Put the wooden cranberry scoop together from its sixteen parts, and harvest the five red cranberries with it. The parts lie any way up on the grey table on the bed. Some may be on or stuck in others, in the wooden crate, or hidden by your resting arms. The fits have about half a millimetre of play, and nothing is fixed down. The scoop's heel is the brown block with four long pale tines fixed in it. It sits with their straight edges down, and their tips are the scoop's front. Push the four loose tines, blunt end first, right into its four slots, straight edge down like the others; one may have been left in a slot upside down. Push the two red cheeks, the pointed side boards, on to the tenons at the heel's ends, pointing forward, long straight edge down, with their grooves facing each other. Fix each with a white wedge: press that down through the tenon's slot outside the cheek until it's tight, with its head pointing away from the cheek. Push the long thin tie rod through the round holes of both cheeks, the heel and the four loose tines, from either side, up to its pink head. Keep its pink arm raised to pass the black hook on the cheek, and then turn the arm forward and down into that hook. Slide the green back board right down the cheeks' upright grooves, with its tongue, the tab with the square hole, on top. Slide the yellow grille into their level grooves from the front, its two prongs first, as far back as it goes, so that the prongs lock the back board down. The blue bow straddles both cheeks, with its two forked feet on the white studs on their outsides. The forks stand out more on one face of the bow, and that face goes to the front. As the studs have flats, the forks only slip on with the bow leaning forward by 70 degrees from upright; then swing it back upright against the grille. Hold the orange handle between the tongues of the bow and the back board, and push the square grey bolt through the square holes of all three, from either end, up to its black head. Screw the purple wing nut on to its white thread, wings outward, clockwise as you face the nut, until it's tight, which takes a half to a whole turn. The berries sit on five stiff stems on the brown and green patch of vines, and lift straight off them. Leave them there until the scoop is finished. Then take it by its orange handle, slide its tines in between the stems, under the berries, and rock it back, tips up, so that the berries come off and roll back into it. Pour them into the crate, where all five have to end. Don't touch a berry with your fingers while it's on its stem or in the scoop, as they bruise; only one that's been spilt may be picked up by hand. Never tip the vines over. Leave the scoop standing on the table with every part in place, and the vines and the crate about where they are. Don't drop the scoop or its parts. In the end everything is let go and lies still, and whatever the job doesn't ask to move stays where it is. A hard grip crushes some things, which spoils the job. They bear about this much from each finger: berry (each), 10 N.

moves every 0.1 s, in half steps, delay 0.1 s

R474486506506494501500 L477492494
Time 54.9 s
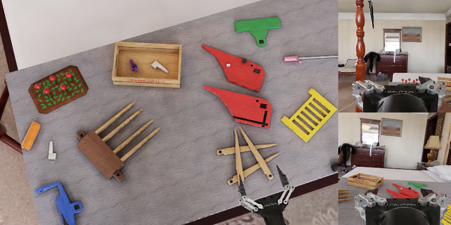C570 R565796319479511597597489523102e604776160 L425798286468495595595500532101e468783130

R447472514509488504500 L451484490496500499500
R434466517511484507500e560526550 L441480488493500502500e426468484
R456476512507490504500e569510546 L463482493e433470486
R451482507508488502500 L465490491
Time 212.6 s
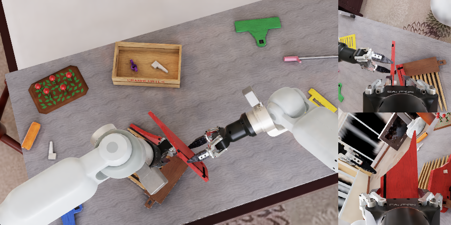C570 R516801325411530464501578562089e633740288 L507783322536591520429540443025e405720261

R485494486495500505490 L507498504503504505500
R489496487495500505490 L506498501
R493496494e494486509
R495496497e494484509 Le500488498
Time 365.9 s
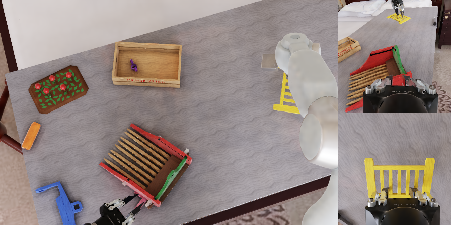C570 R608823387531595509508488599049e585698307 L488809298561557555555519419025e381738199

R435492540504462499490 L509476515524526512500e500508502
R433490537505462497490 L509480513521524513500
R432488535505464497490 L512482509519526515500
R456494520502478499490 L506488508512516509500
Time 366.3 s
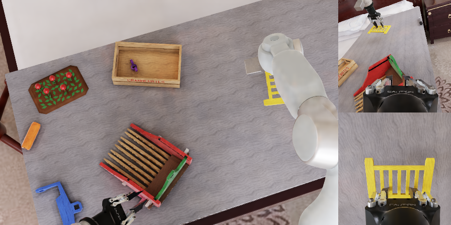C570 R595821395528594520481485597049e581697306 L490805300566555551535537414025e381739201

R454494518502478499490 L506488510512514509500
R443492523505470497490 L511488507515522514500
R448492518502476499490e498496500 L508490508512518511500
R449494514502476500490e504498499 L506492510509516513500
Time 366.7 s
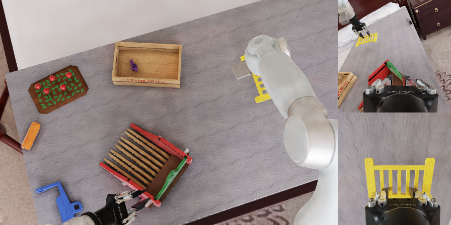C570 R585820398526593526464484592049e578695306 L492803301569556547522546414025e381738204

R438494518504472501490 L510490509513520515500
R448494512502478499490 L508488510511516513500
R442492510502476499490 L507492506509516513500
R435492513502470499490e498498500 L509492506512522517500
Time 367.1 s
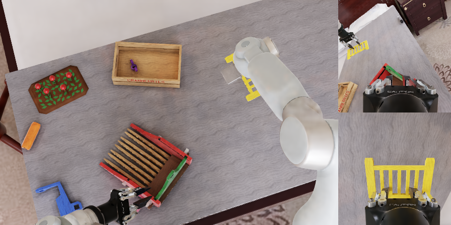C570 R574819401521592532449482584049e577695306 L494802301569559542505554416025e381737209

R442494509502476500490e504502501 L508492508511518513500
R439496504501478502490 L508492510509516513500
R435496505500472498490 L509494506510520519500
R437494505500474498490 L510492509509516515500e505502530
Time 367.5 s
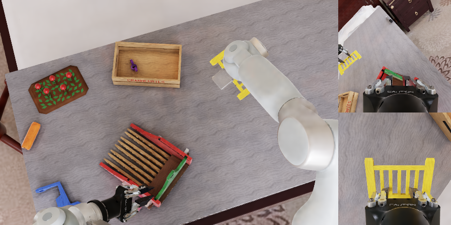C570 R561818403515592536433482572049e576694306 L495801302567565536486559420025e382735215

R438492501502474500490e506502499 L510492509509516515500e505502530
R435492498502472500490e512502501 L509496506510520519500
R437496497500476502490 L508492508509518515500
R437496495500476500490 L508494508509516515500
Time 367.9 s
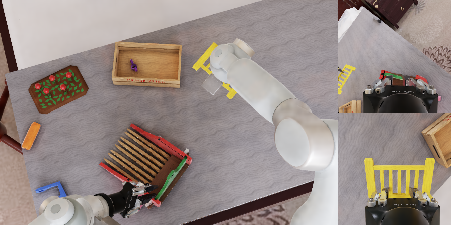C570 R549816403508592539421482558049e574694306 L497800303564570532469561427025e383734222

R430494493502472499490 L506496508510518519500
R434494490502474500490e506504501 L509494506506516516500
R437494487500474500490e514506503 L508496508506516516500
R434498482498474500490 L508498508509520521500
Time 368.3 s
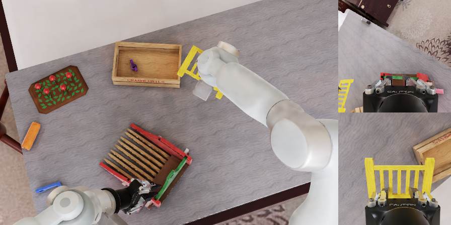C570 R536815401501591541411483542049e573693306 L498800303558576528453559435025e385731229

R438500483500476500490 L509496506508518516500
R437498480500474500490 L511496507508516516500
R439496479500474498490e507508504 L506498508508516518500
R439494481500476498490e511512505 L509496504506516516500
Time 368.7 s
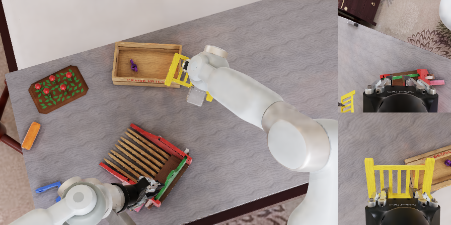C570 R524814398495591541404484524049e572694306 L500799304551582525437556445025e388728236

R462500487498488501490 L505498505504508509500e509500521
R474502488498490501490 L503500505504506507500e508502518
R474500488500488500490 L503500505504508509500
R470498487500488500490 L505498503504508509500
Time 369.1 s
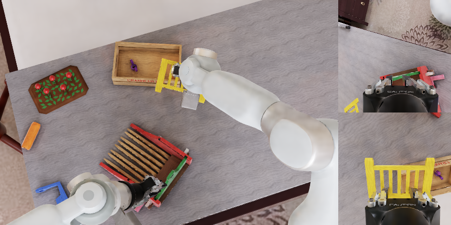C570 R517815395491592539402484515049e573695306 L501799305547585524430552451025e390726241

R474496489500490500490e513512505 L503498505502506507500
R479496493500492500490e519516507 L501500502501504504500
R482502491500494502490 L501500504503504505500
R483502492500494500490 L501500504503504505500
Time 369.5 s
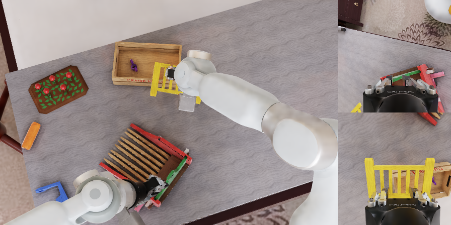C570 R513814393489592538402485509049e574696307 L502799305544586523426550455025e392725244

R483500492500494500490 L501500502501504504500
R481500493500492500490 L501500504501504504500
R487500495500494500490e511512505 L499500504
R492500498e513512505
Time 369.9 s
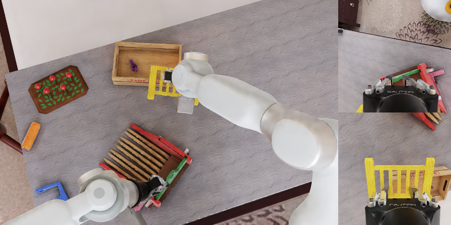C570 R510814391488592538401485505049e574696307 L502799305543587523424549457025e393724245

R496502499
hold
hold
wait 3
R475498486500488498490 L504500501504508509475
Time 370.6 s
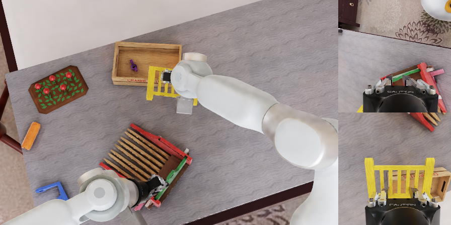C570 R510814391488592538401485505049e575697307 L502799305543587523424549457025e394723246

R450498469499474498490 L508500502508518518475
R443498465499474498490 L514498501508518518485
R447496464499476498490e499508504 L512500503508516518500
R443496457499470496490e503512505 L510502502507518520500
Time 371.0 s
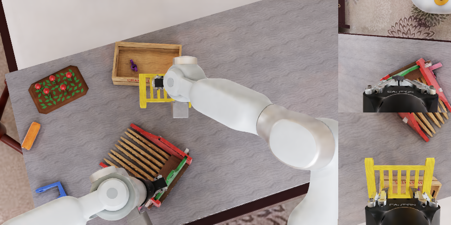C570 R500813385484592535402488487049e573697307 L503799306533591524414540469000e398719252

R450500459496476499490 L510502502506516516500
R453502456497476497490 L512502503508518516500
R450502453499470496490 L510504502509520521500
R453500456499474496490e497510505 L510502500508516516500
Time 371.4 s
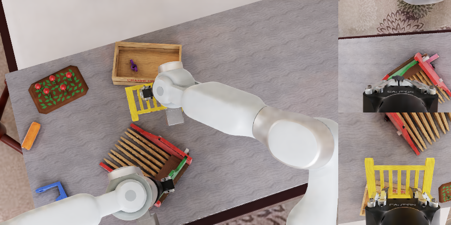C570 R490814376480593530406489468049e572698308 L504799307524594525406528483000e404715258

R459498457499476496490e501514506 L510502500508516516500
R454502445497472497490 L510504500509520521500e536488531
R462504454497476495490 L513504499506518516500e531492526
R462502452498474493490 L515504499509518515500
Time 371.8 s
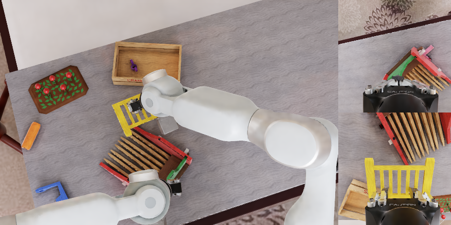C570 R482814367478594525412492452049e570699308 L506800308515595529402517496000e411711264

R460500445498470493490e489506503 L510504502512520519500
R468500455499478496490e495510503 L511506497509516515500
R471504450499476496490 L511506497511518515500
R470506439498468491490 L511508498514522520500
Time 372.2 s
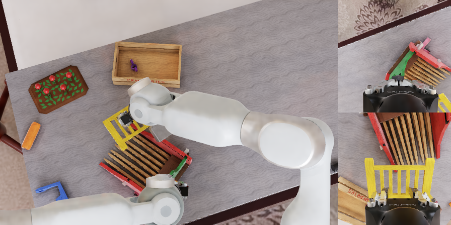C570 R477814359478595521422496437049e567700309 L507800310508593536401505509000e417708268

R473504450498476493490 L512506495507516514500e537470515
R476504453500476492490 L510508494509518515500e538470513
R477508443500468490490 L508508502516524520500
R478506454499478494490 L508510494509516515500
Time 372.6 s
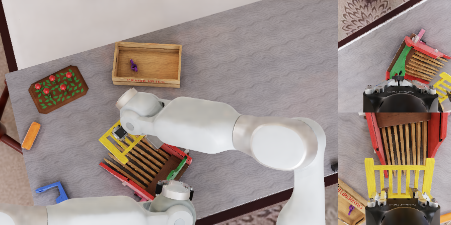C570 R471816347480597516437500422049e563700308 L509801310502590544403490523000e424703271

R490526475499490496490 L510510494509516513500
R494550482499490496490 L510510500517522516500
R497540485499494498490 L514516495520528519500
R502516492 L512518495520528519500
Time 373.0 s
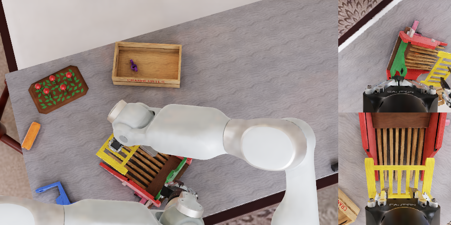C570 R470822343482597514443501418049e560702309 L511802312499584554409476535000e432701274

L510522494520528517500
L509522496521528515500
L508526494521526515500
L508528494521526513500e529534526
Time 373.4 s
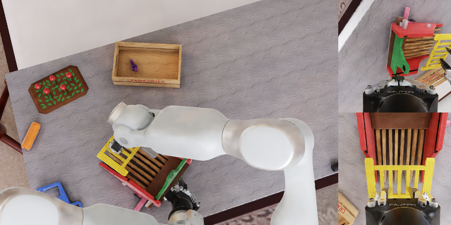C570 R470822343481597514442501418049e560702309 L514805313502573569421459545000e440702278

L508536492522528512500e518550527
L506544491520526509500
L500558492522526510500
L497564495521524507500e500588525
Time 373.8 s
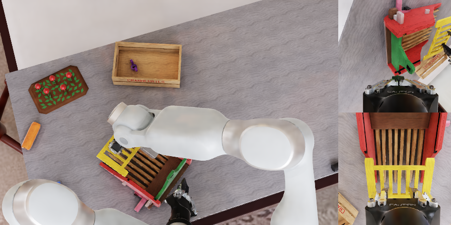C570 R470822343481597514442501418049e560702309 L516811315513558581433445550000e444710283

L492552490511514507500e470590513
L484542500501502502500
L490532508502502499500
L489530512e457554491
